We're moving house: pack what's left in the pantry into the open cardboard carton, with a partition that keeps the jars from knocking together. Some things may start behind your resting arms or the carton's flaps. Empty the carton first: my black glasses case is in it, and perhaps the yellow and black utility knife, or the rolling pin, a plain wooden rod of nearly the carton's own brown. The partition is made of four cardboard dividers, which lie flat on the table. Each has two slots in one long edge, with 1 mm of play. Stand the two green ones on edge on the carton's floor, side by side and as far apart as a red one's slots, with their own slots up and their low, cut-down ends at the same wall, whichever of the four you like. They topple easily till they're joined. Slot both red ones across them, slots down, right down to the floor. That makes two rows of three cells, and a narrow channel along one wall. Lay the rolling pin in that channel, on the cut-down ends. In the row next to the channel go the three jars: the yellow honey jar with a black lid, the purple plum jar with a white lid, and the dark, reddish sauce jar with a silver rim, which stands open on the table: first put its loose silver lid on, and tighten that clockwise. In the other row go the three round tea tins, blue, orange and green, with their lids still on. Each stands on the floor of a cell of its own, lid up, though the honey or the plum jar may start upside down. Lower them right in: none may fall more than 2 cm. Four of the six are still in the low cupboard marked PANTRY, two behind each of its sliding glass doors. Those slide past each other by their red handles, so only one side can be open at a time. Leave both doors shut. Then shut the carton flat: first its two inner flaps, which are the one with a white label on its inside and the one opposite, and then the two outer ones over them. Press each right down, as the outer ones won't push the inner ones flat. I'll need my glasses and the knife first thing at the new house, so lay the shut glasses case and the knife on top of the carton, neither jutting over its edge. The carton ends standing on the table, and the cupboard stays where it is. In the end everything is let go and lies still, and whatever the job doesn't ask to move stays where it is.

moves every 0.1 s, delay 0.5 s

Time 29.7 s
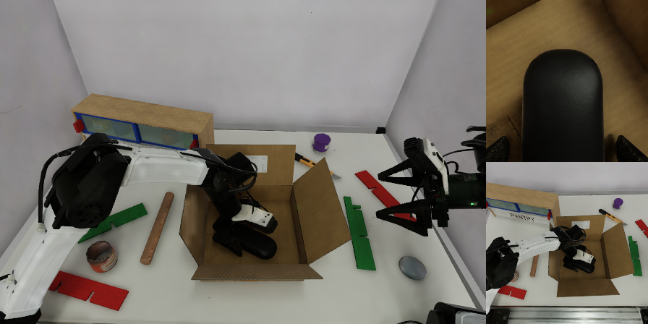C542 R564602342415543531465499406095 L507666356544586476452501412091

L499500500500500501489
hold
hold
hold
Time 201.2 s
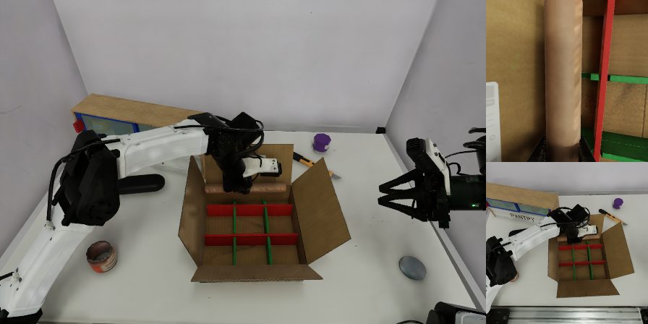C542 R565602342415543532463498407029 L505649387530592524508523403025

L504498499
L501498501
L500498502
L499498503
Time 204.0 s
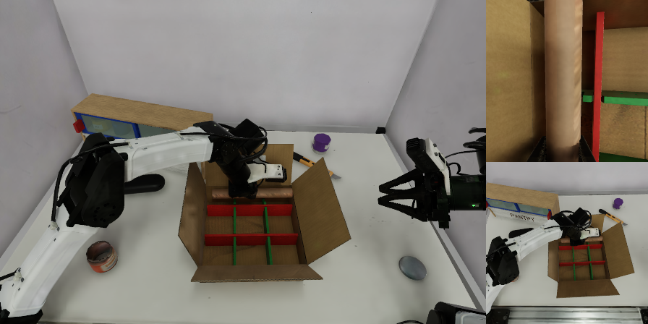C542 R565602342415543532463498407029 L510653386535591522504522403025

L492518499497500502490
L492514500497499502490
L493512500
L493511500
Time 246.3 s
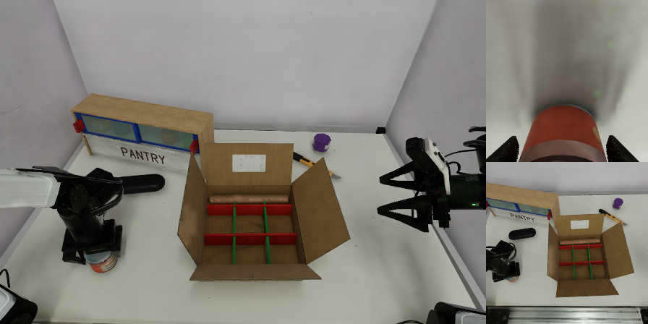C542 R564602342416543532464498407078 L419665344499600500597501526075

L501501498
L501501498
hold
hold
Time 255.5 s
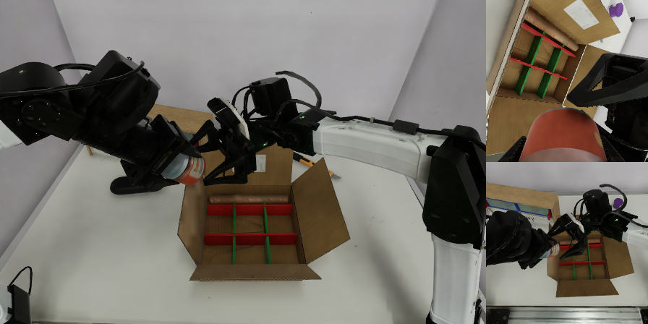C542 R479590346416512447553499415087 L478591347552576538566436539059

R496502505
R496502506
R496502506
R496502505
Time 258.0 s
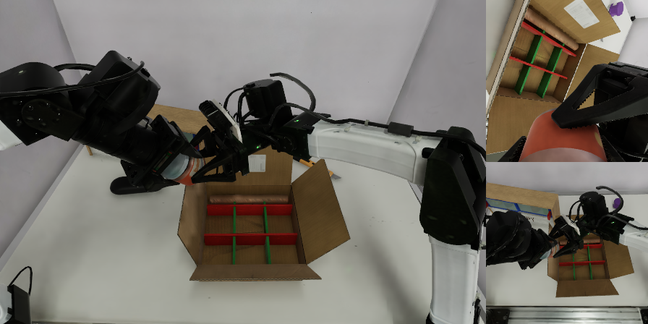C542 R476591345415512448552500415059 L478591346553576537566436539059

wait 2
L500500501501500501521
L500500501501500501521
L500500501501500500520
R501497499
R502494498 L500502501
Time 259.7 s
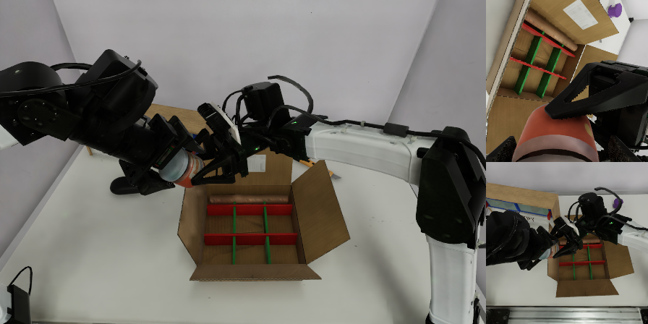C542 R476592345416512447553497415059 L477591346552577538566436539079

R501496499 L497492495498502499500
R501496499 L499494496498502499500
R501498499 L499495496
L499495497
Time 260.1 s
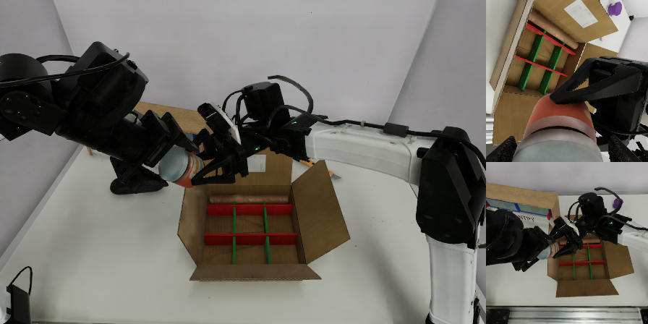C542 R476592345416512447553497415059 L475587344553576538566435538079

L499495497
L499497499
R499502501
R499502501
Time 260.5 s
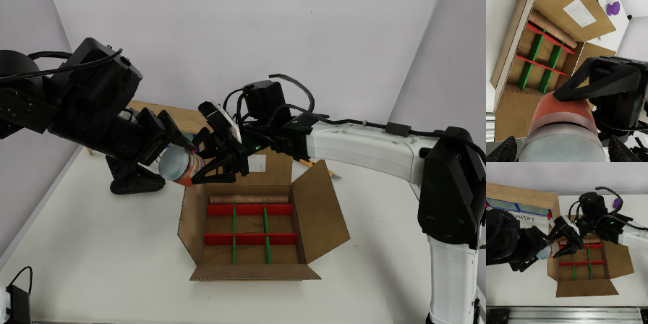C542 R476591345416512447553498415059 L474586344554576537566435538079

R499502501
R499502501
R499502501
R499502501
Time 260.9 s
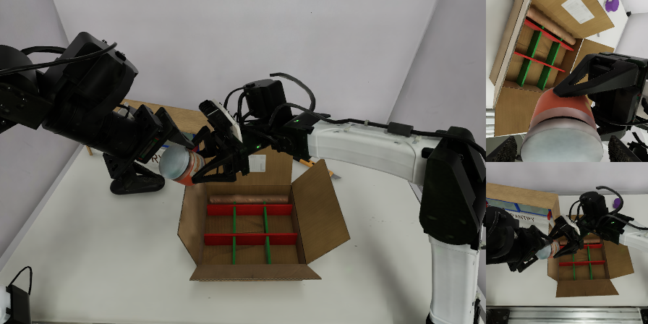C542 R476591345416512447553499415059 L474584343555576535566435538079

R499502501 L501501501500500500460
R499502501 L501501501500500500460
R499502501 L501501501500500500460
L500501501500500500460
L500501501500499500460
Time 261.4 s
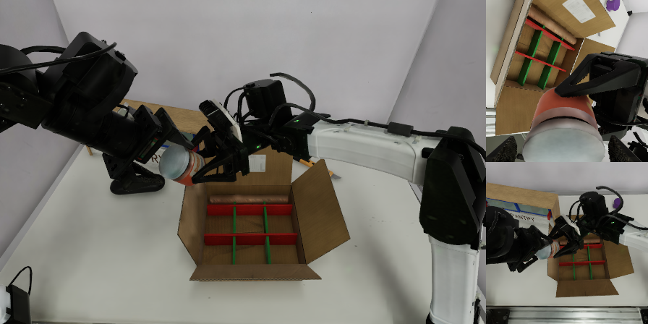C542 R476591345416512447553499415059 L474584343555576535566435538079

L500501501500500500460
hold
hold
hold
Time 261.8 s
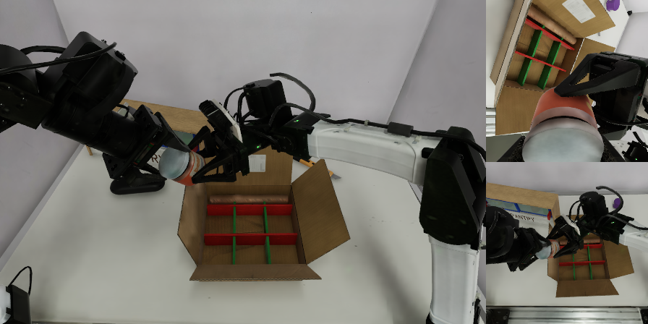C542 R476591345416512447553499415059 L474584343555576535566435538060

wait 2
L502504501500499501490
L504506501499499502490
L504506501
L504506501507511508490
L504506501516523514490
L504505500524534518490
L504504499528540521490
L503504499530543522490
L503504499531544523490
L503503498531545523490
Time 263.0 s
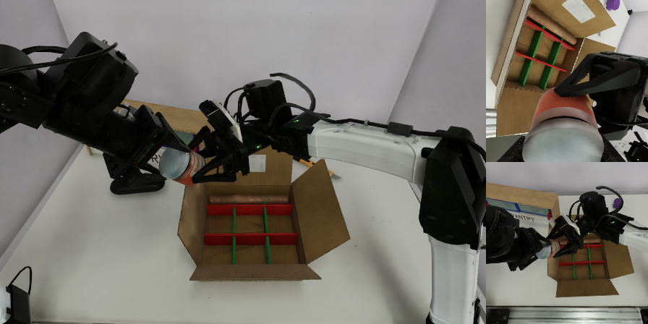C542 R476591345416512447553499415059 L474585343555576535568435534060

L502503498531545523490
L502503498531545523490
L502503498531545523490
L502503498532546523490
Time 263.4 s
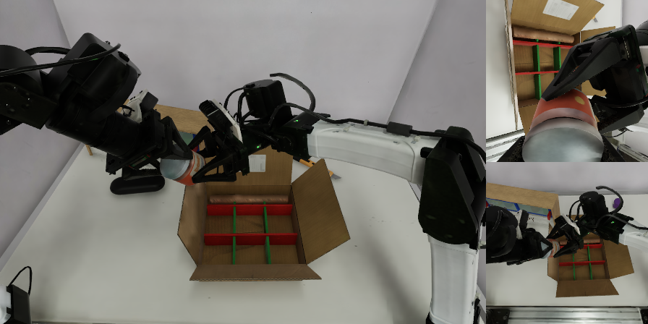C542 R476591346416512448553499415059 L474585343554576536584447486060

L502503498532546523490
L502503498523534517490
L502503498514522512490
L502503498507512507490
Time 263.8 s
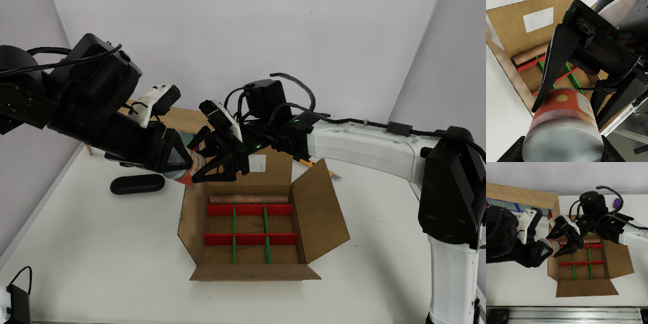C542 R476591346416512448553499415059 L475586343554576536578470445060

L502502498504507504490
L502502498502504503490
L502502498501503502490
L502502498
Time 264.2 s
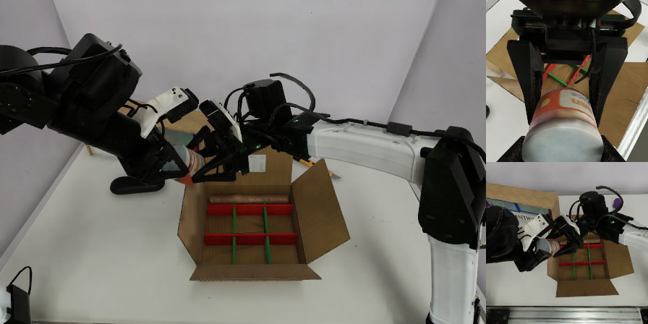C542 R476591346416512448553500415059 L474586343554576537553503415060

L502502498
L502502498
L502502498
L501502499
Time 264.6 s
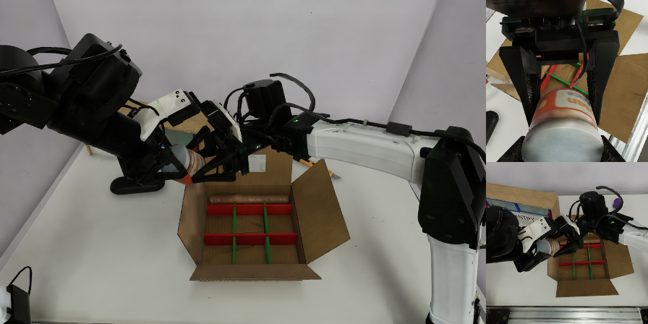C542 R476591346416512448553500415059 L474586343554576537549507413060

L501502499
L501502499
L501502499
L501502499
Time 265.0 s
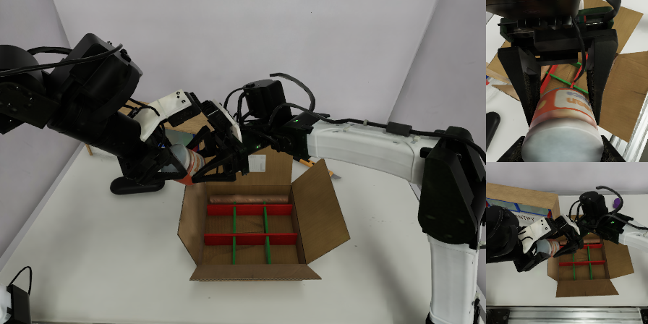C542 R476591346416512448553500415059 L474586343554576536548508413060

L501502499
L501502499
hold
L501502499
hold
L501502500506509505490
L501502500513519510490
L501502500519528514490
L501501500523534516490
L501501500519527513490
L501501500513519509490
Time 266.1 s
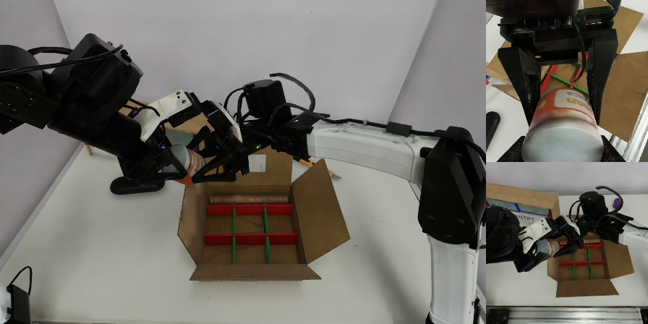C542 R476591346416512447553499415059 L474586343554576537548508413060

L500501501508512506490
L501501500506508504490
L501501500504507503490
L501501500504505502490
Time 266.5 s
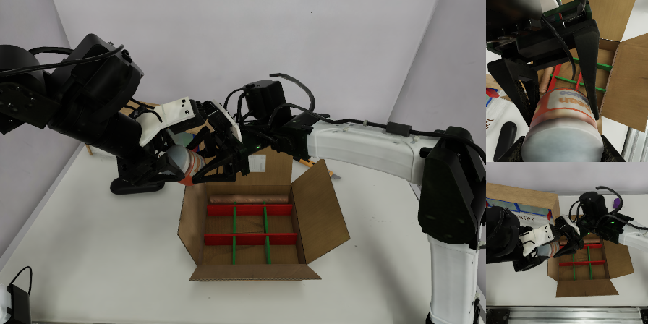C542 R476591345416512447553499415059 L474586343553576536526526407060

L501501500503504502490
L501501501502503501490
hold
hold
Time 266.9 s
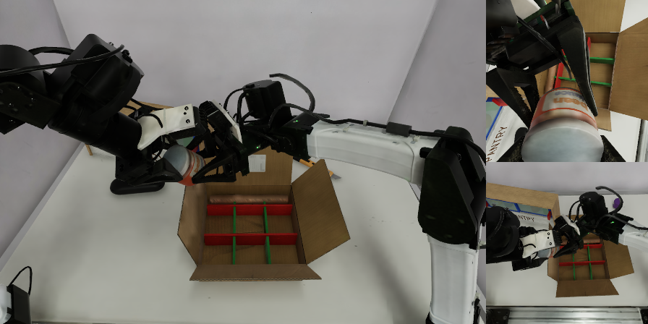C542 R476591345416512447553499415059 L474586343554576536519531407060

hold
hold
L500501501505506503490
L500501501510514507490
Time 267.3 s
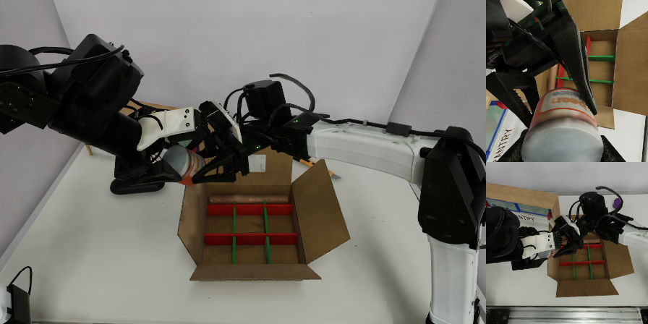C542 R476591345416512447553499415059 L474586343554576536514535407060

L500501501509513506490
L500501501507510505490
L500500501504506503490
L500500501503504502490
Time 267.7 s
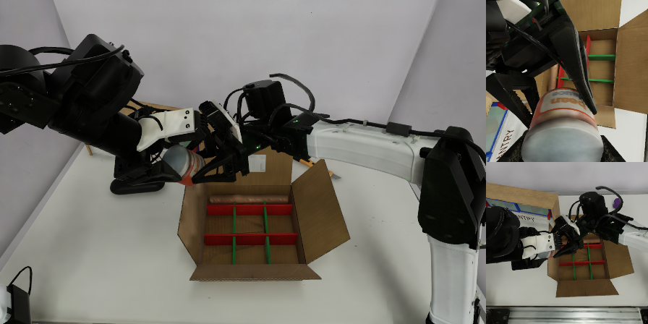C542 R476591345416512447553499415059 L474586343554576536513535407060

L500500501502502501490
hold
hold
hold
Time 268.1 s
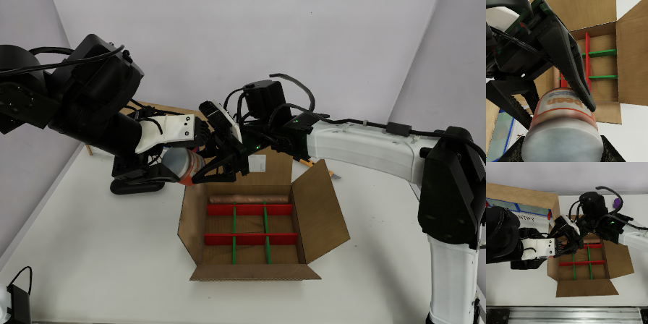C542 R476591345416512448553499415059 L474587343554576536502542409060

L500500501508511505490
L500500501516522510490
L500500501515521510490
L501500500511516507490
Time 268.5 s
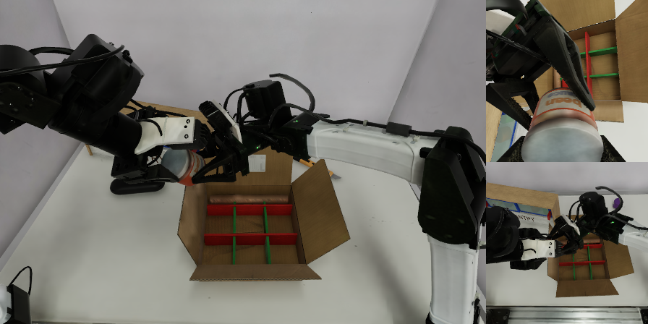C542 R476591346416512448553499415059 L474587343554576536500543410060

L501500500507510504490
R502500497 L502500498506509504490
R502500496 L502500497505509503490
R502500496 L502500497505509503490
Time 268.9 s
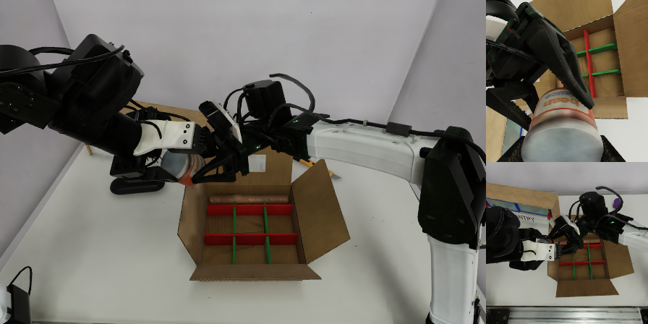C542 R476591346415512448552500415059 L474587343553576537488550414060

R502500496498498499490 L502501497505509503490
R502500496 L502500497505509503490
R502500496 L502500497505509503490
R502500496 L502500497505509503490
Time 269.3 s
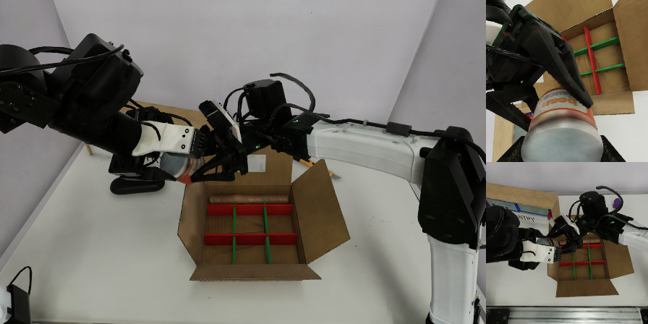C542 R476591347415512449551502414059 L473587343553576538486551415060

R502500496 L502500497505509503490
R502500496 L502500497505509503490
R502500497 L502500497505508503490
R502500497 L502501497509515506490
R502500497 L502501498513521509490
R502500497 L502500497513520509490
R502500496497498499490 L502500496512520508490
R503500494496498498490 L503500495511518508490
R503500494496498498490 L503500495510518507490
R503500494496498498490 L502500495510518507490
R503500495496498498490 L502500495510517507490
R503500495496498498490 L502500495510517507490
R503500495496498498490 L502500495509516507490
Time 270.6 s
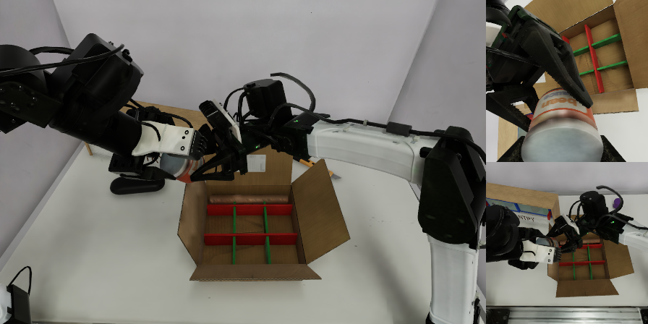C542 R475591347414513451550505414059 L473587344553576538484553417060

R502500495496498498490 L502500495508515506490
R502500495496498498490 L502500495508514506490
R502500496497498499490 L501501496507512505490
R501501496498498499490 L501501496506510505490
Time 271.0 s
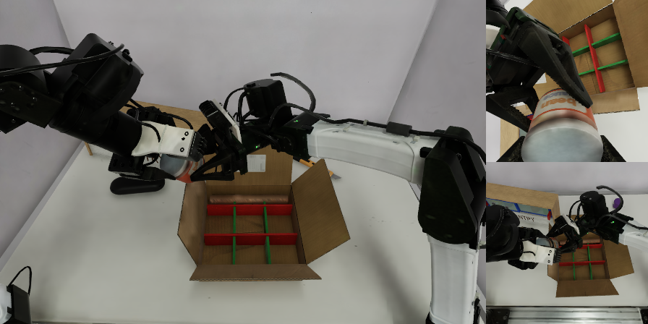C542 R475591347414513451550505414059 L473587344553576538482554418060

R501501497 L501501496504508504490
R500501497 L500501497503506503490
L499501498502504502490
R498501501502499502490
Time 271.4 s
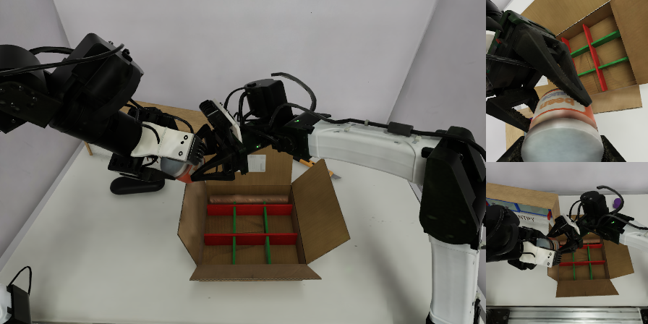C542 R476591347414513451550502413059 L473586344554575538475557422061

R498500501503500502490
R498500501503500502490
R498500501503500502490
R498500501503500502490
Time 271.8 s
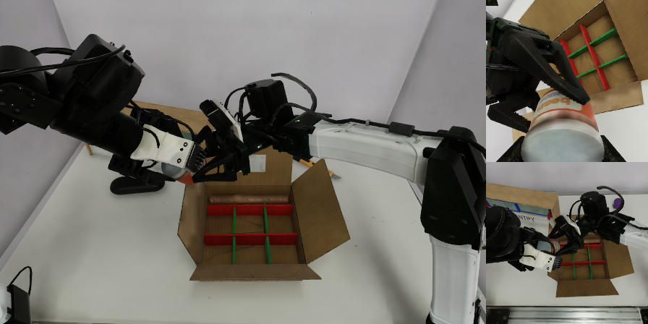C542 R476591346415512449551498414059 L474587343554575537469559425060

R498500501503500502490
R499500501502500502490
R499500501502500502490
hold
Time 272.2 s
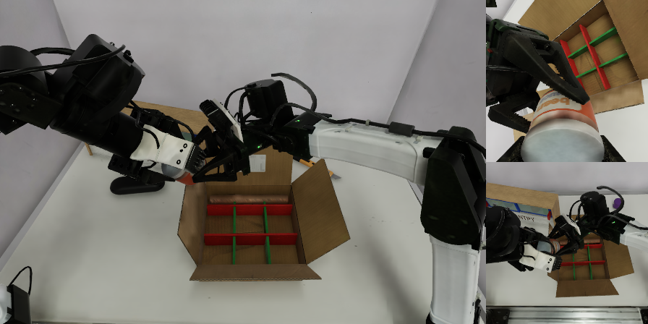C542 R476591346415512449551498414059 L474587343554575537468559426060

L499501500505508504490
L499501500511515508490
L499501500510515508490
L499502500508513507490
R500503500497500498490 L499503500506510506490
R500503500496500497490 L499504500505508506490
R500503500496500496490 L499504500504508506490
R500503500496500496490 L499504500504507505490
R500503500496500496490 L499504500504507505490
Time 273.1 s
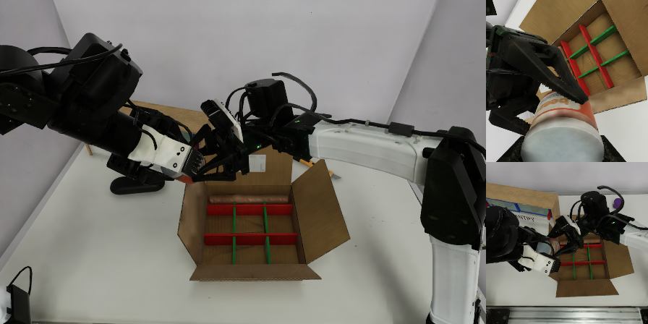C542 R476590346415512449552504414059 L474586343555575537464562430060

R500503500496500497490 L499504500504507505490
R500502500496500497490 L499504500504507505490
R500502500497500497490 L499503500504507505490
R500502500497500497490 L499503500504507505490
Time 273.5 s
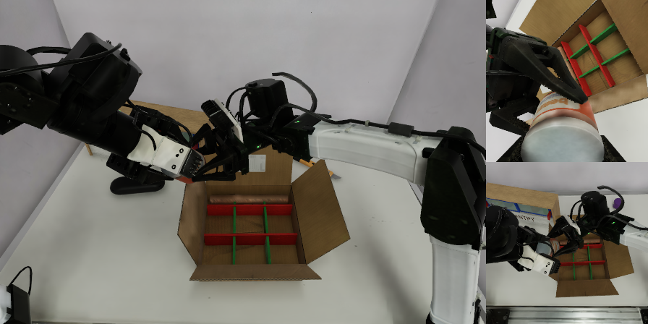C542 R476590346415511449552505415059 L474586343555575537462562432060

R500502500497500497490 L499503500505507505490
L499503500505507505490
L499502500505507505490
L499502500505507505490
L499501500505507504490
R500498501 L499499500505507504490
R500497501 L500498500506507503490
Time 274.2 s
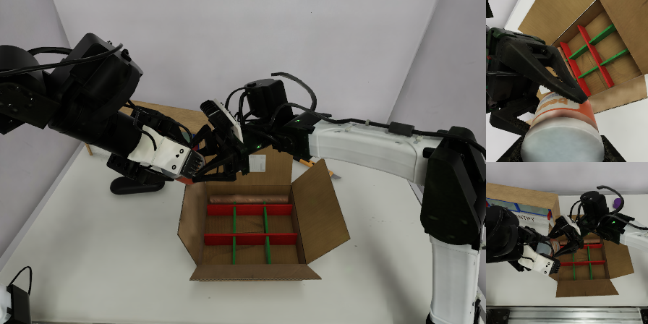C542 R476591346415512449552502414059 L474586343555575537462562431061

R500497502 L500498500506507503490
R500496502 L500498501506506503490
R500497501 L500498501506506503490
R501497501 L500497500504504502490
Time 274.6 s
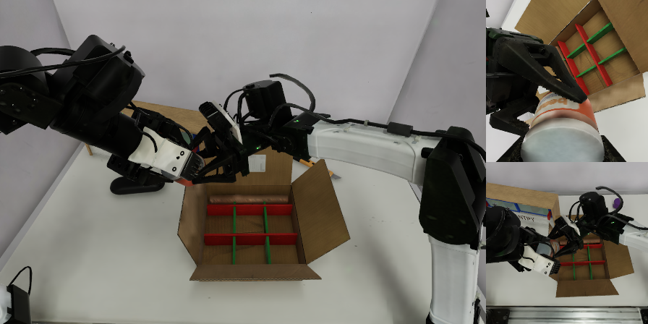C542 R476592346415513448552500415059 L474587343554576536461561431061

R501497501 L500498500502502501490
R501497501 L500497500502502500526
R501497501 L500498500503502501526
R501497501 L500497500502502501524
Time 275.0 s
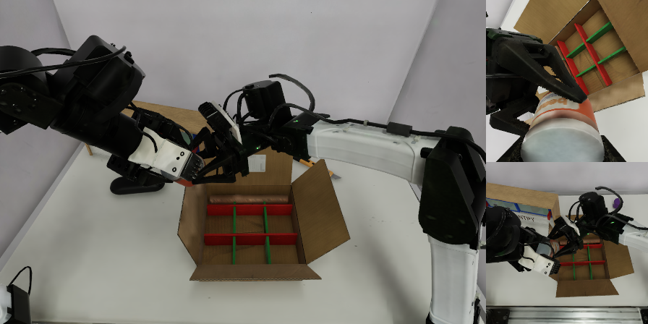C542 R476592346415513448552500415059 L474587343554576536460561431061

R495501512513506507490 L498490506499492494500
R492505520518511509490 L496482511498484489500
R491506522520512510490 L496481510497483488500
R491506522519512509490 L496481510496482488500
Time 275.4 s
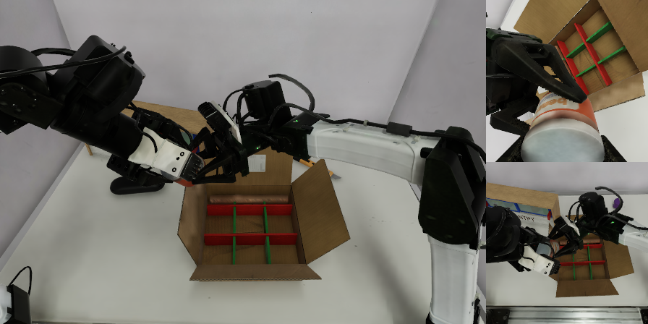C542 R477591344417512445554493416059 L474588342553577535455560434073

R491508520518512508490 L496482509496483489500
R492509517515511506490 L498485507496484490500
R494509515513509505490 L501489505495487491500
R496507512511507503490 L502493503495489493500
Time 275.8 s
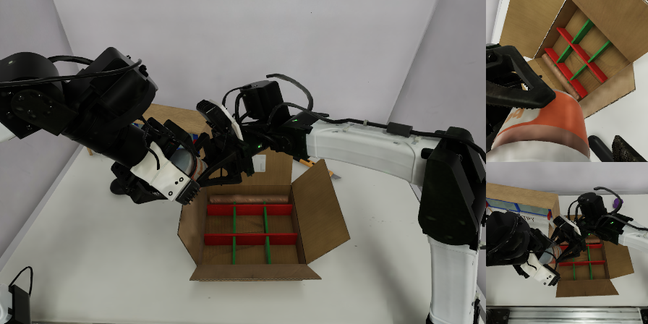C542 R478589340422508438560482422059 L475592340551580531442559444085

R497502509509505503490 L502495502495491494500
R498501505506503502490 L501497501496493496500
R499500501503501501490 L501499500496494497500
L500500500497496498500
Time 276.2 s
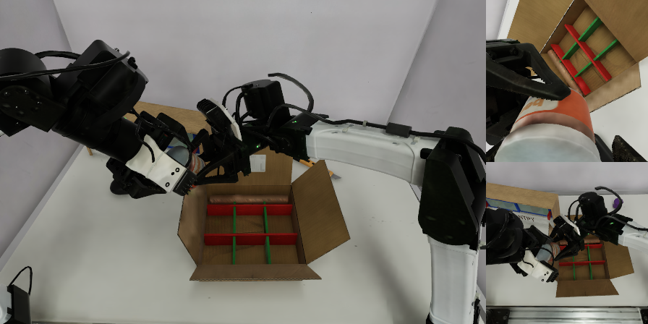C542 R477590342419509442557491419059 L474589342553578534448561441085

R501498498
R501498498
R501497498
R501497498
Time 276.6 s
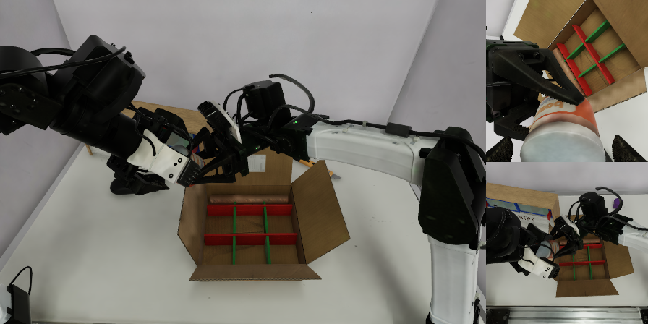C542 R476591345416512448553499415059 L474587342555576536455562436085

R500497498
R500496498
R500496498
R500496498
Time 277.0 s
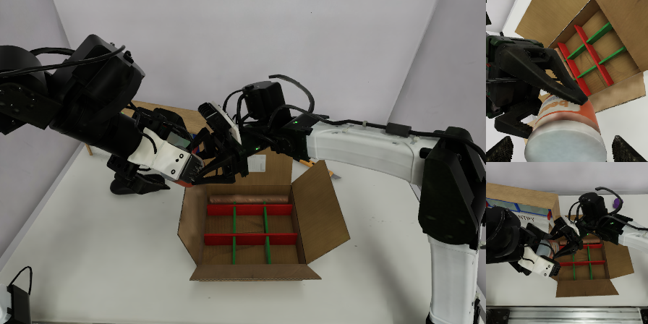C542 R476592345416512448552499415059 L474587342555576536458562433085

R500496499 L503500498497501496500
R500497499 L506498496494502492500
R501497499 L506498495490501487500
L506500493486501484500
L505503493485501484500
L506502493484501484500
L508504494486501485500
L509506494486501486500
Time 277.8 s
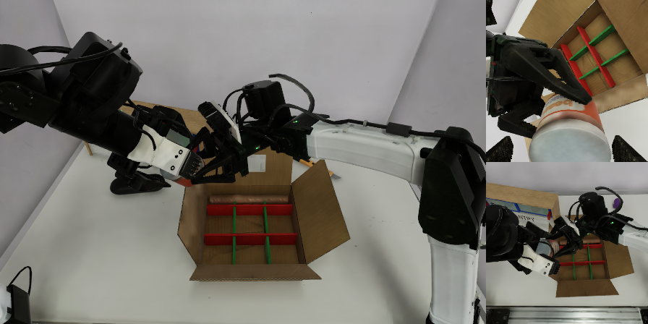C542 R476591345416512448553500415059 L474585343557574535461563433085

L508509495488501488500
L507509496489501490500
L506508496491501492500
L506506495492502493500
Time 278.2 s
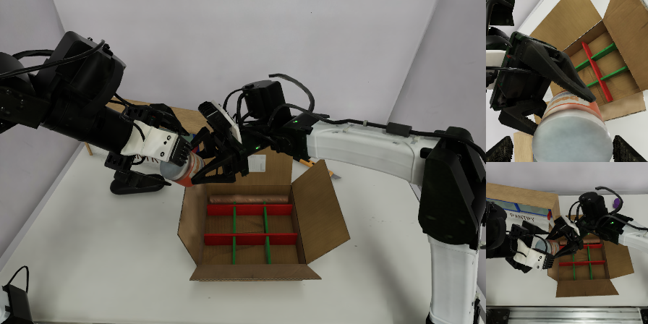C542 R476591345416512447553499415059 L474585343568568529472560425085

L505507495493502495500
L503509495493502496500
L503509495494501497500
L502508495495502498500
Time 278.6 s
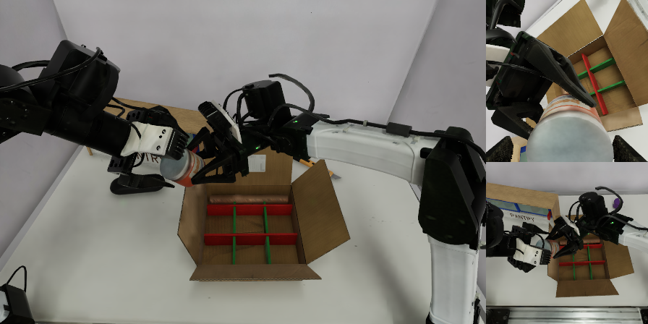C542 R476591345416512447553499415059 L474587344573564525478556420085

L503506495496502499500
L502506495496502499500
L502506495496502500500
L502506495496502500500
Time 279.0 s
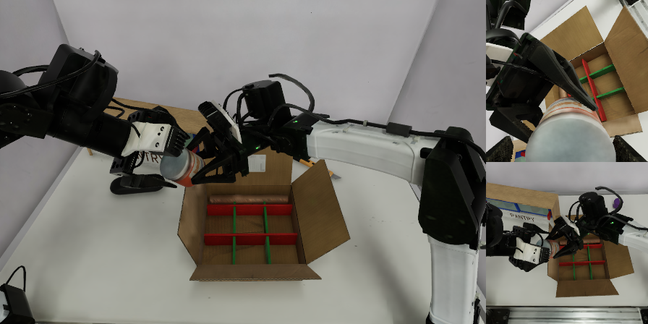C542 R476591345416512447553499415059 L475587344576561523481554418085

L502506496496501500500
L501506497497501500500
L501505498
L501502499
